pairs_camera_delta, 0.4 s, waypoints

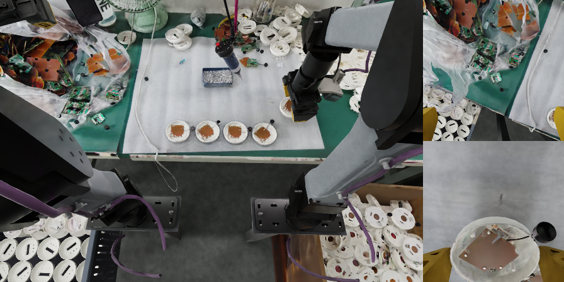R 225 -97 619, 0 43 90, 11 90 -43, 65. L -328 -183 367, -17 0 98, 92 -35 16, 93. Camera 768, 0 -45 -89

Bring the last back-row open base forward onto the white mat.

R: position x=+0 y=+52 z=-34 rotation rx=-1.9 ry=-0.4 rz=+0.3 grip=-14 | L: position x=+0 y=+0 z=+0
